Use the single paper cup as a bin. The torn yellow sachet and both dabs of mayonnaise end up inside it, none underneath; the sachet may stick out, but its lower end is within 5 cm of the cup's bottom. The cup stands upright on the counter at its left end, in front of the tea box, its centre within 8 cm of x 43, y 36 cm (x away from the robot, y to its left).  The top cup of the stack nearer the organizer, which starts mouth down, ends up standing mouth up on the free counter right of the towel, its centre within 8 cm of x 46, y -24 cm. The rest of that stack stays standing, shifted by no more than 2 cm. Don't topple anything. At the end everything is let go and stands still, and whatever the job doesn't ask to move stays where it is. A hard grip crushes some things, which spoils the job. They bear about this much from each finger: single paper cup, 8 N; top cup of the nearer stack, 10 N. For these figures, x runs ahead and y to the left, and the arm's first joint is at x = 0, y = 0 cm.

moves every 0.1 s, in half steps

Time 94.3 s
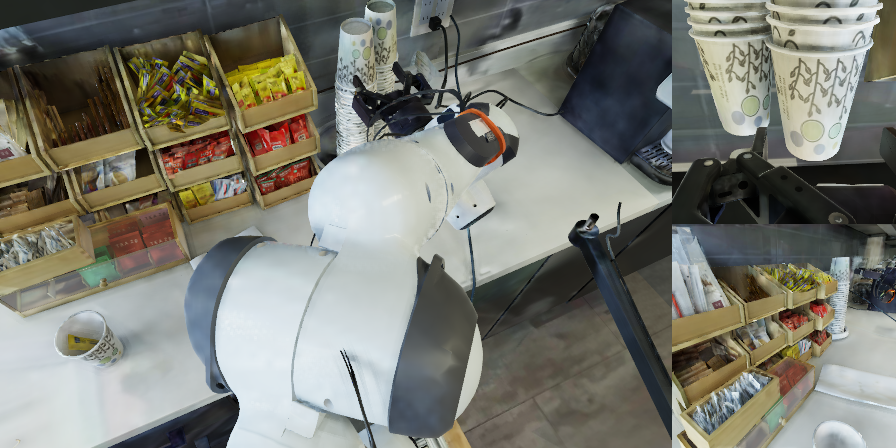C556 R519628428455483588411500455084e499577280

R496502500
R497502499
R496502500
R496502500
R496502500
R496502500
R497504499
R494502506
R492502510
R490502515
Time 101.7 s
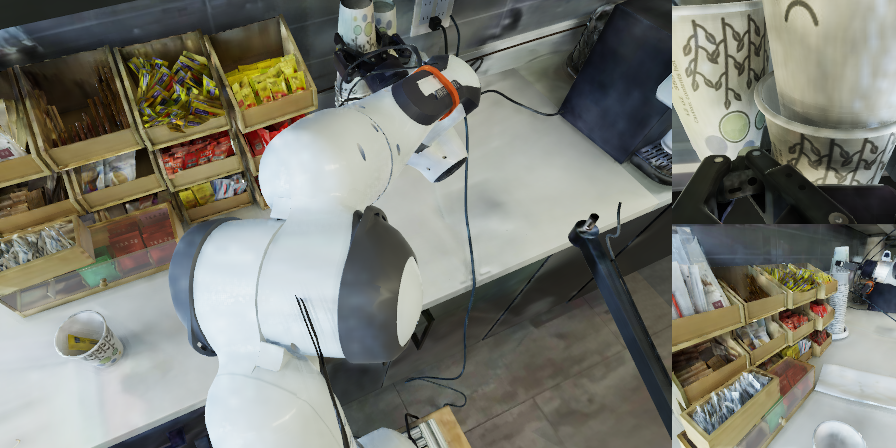C556 R510617447455481587411498454075e492583291

R497382483
R497394483
R498406485
R496432486
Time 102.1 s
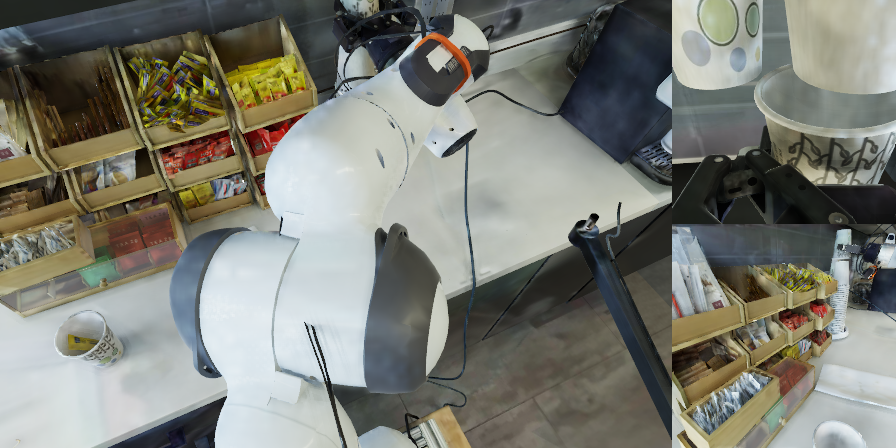C556 R510603447455480587411498454075e495580286

R497452488
R496474489
R496488489
R496496489
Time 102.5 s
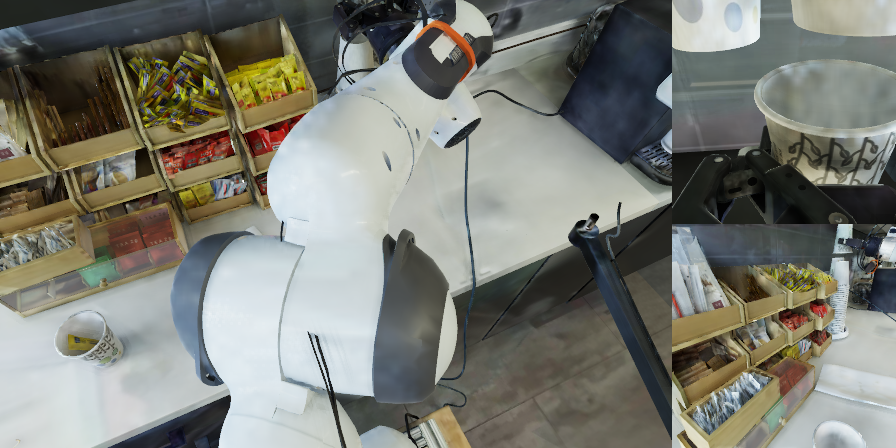C556 R510597447456480587411498454075e496579284

R496498489
R496498489
R496498489
R496496489
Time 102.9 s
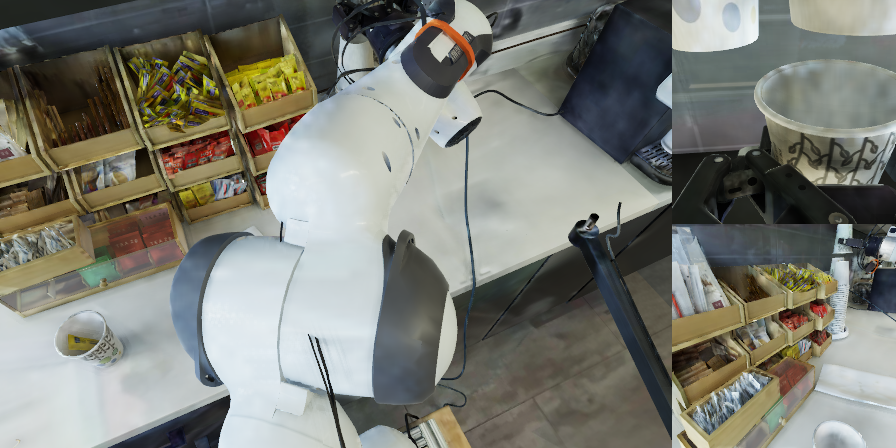C556 R509597447455481587411498454075e496579284

R497498490
R499500491
R500504493
R500504493
R499504494
R499504494
R499504494
R499504494
R499504494
R499504494
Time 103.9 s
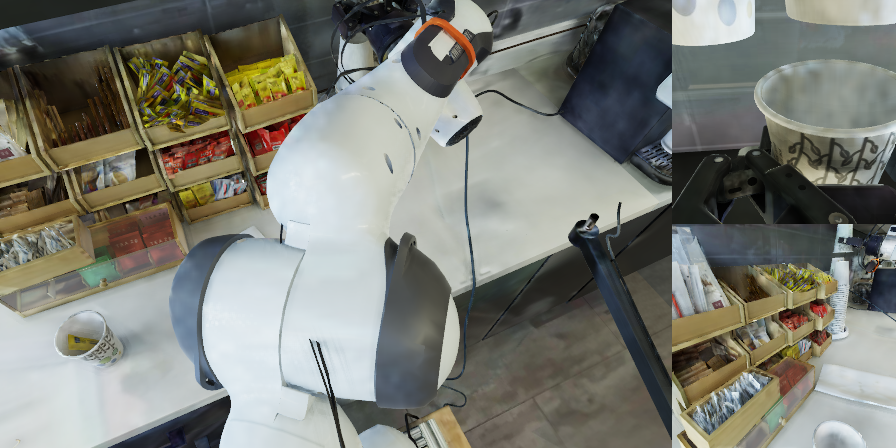C556 R509597446455481587411498454075e496579283

R500504496
R500502496
hold
hold
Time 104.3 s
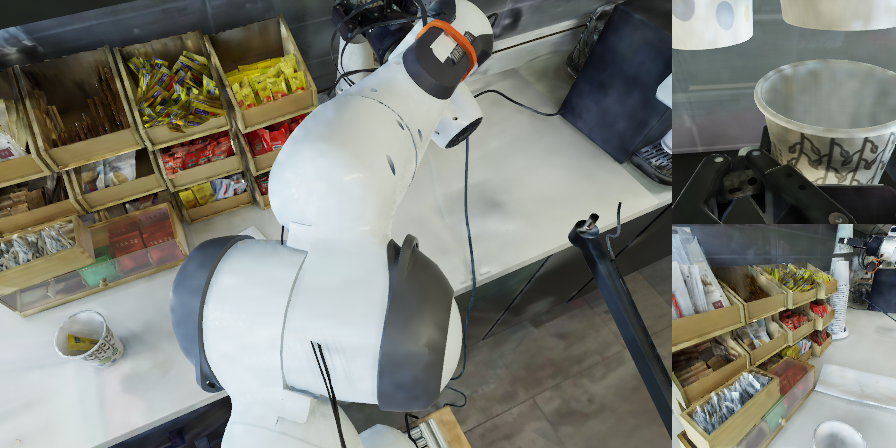C556 R509597445455481587411497454075e497578282

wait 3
R507498489
R512498477
R529494446
R541490420
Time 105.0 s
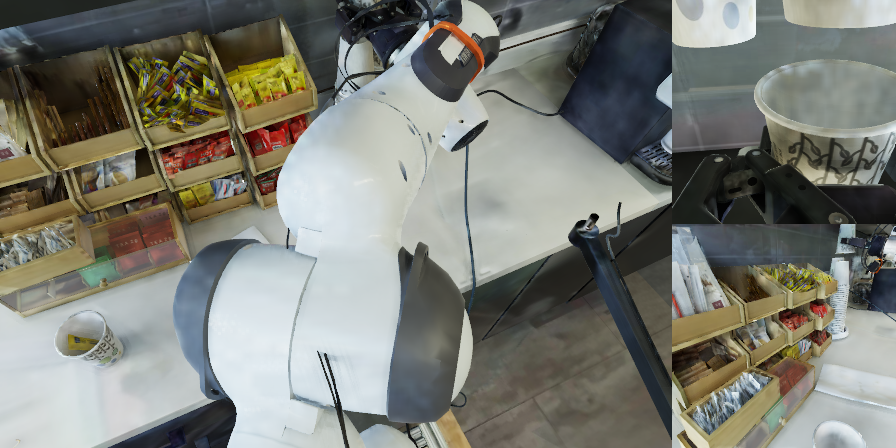C556 R511598442455482587412497453075e499577279

R554490390500500504500
R558488369499500510500
R544504365488496528500
R527518368479492543500
